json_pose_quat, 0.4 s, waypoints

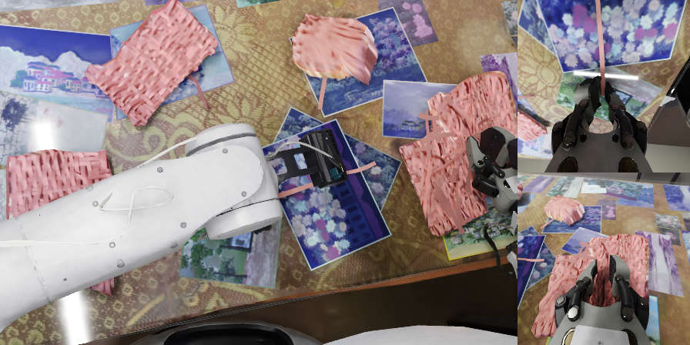R 382 -295 42, 86 31 -39, 34 -94 1, 21. L 298 28 20, 9 -29 -95, -96 -28 -1, 5. Camera 150 189 865, 21 -19 -96, -4 -98 18
{"right": {"position": [0.382, -0.295, 0.042], "rotation": [0.094, -0.822, -0.146, -0.543], "gripper": 0.021}, "left": {"position": [0.298, 0.028, 0.020], "rotation": [0.088, 0.790, -0.593, 0.125], "gripper": 0.005}}

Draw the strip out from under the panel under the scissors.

{"right": {"position": [0.378, -0.296, 0.033], "rotation": [0.092, -0.828, -0.146, -0.533], "gripper": 0.022}, "left": {"position": [0.297, 0.059, 0.020], "rotation": [0.092, 0.789, -0.594, 0.128], "gripper": 0.000}}
